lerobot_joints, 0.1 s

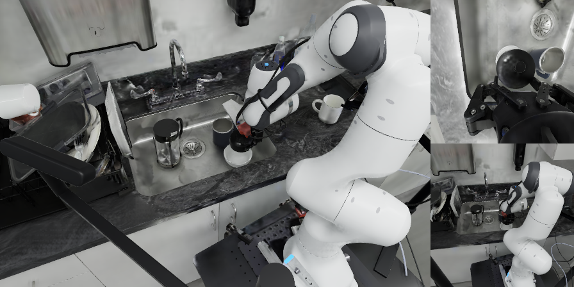R joints -63 18 46 -146 -26 160 99, 461 -86 146, 5 3 -100, 99 -9 5, 85. Camera -153 403 997, 57 -32 -75, -49 -87 0
{"j1.pos": -63.1, "j2.pos": 17.8, "j3.pos": 46.4, "j4.pos": -145.8, "j5.pos": -26.5, "j6.pos": 159.9, "j7.pos": 99.4, "grip.pos": 97}

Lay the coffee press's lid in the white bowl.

{"j1.pos": -57.2, "j2.pos": 24.0, "j3.pos": 38.1, "j4.pos": -144.3, "j5.pos": -33.2, "j6.pos": 165.7, "j7.pos": 102.6, "grip.pos": 85}
